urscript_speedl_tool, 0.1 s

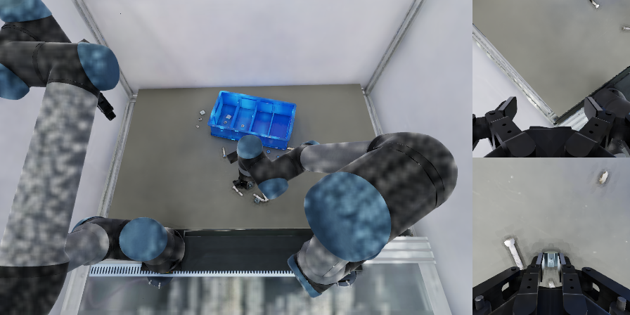R 17 941 395, 0 100 0, 87 0 49, 18. L -396 552 465, 2 100 1, 77 -1 -64, 85. Camera 967, -3 88 48, 100 4 0

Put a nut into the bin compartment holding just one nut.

speedl(in_tool([0.111, 0.058, -0.144, 0.00, -0.02, -0.35]), a=5) # right
rq_move(254) # right
speedl(in_tool([0.000, 0.000, 0.000, 0.00, 0.00, 0.00]), a=5) # left
rq_move(0) # left
